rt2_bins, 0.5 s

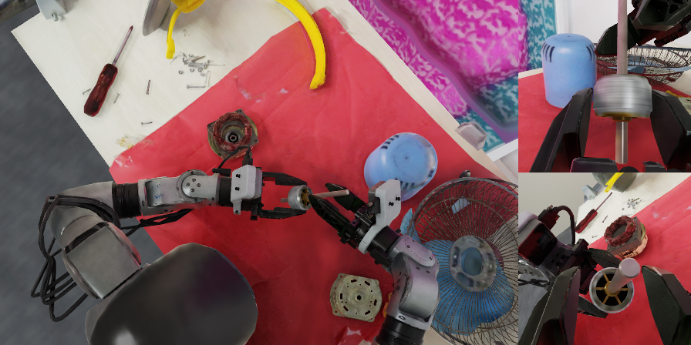R 292 26 158, -9 97 -23, 77 -8 -63, 42. L 268 48 123, 68 -73 0, -73 -68 5, 41. Camera 123 -13 949, 15 16 -98, 74 -67 0

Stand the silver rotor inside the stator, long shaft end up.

0 128 129 128 127 127 129 255 127 129 129 127 128 128 255
